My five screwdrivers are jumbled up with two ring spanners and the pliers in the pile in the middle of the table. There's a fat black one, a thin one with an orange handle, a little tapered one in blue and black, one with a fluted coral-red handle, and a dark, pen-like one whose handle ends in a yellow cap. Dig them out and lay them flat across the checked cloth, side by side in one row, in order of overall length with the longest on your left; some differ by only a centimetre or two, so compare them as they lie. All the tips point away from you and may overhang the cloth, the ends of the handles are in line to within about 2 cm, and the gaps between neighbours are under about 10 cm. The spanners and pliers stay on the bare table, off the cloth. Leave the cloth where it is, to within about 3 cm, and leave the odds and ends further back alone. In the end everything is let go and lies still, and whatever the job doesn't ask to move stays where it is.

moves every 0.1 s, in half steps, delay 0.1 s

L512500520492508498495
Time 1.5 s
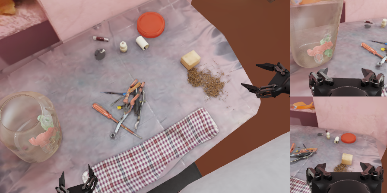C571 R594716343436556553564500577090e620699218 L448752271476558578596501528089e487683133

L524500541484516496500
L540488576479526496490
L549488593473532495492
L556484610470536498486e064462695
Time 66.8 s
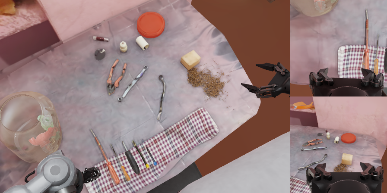C571 R594716343436556553564500577090e620699218 L458748257500600498587501549088e395645198

hold
hold
hold
hold
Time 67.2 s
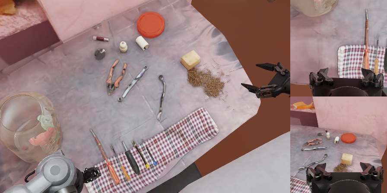C571 R594716343436556553564500577090e620699218 L458748257500600498587501549088e395645198

done
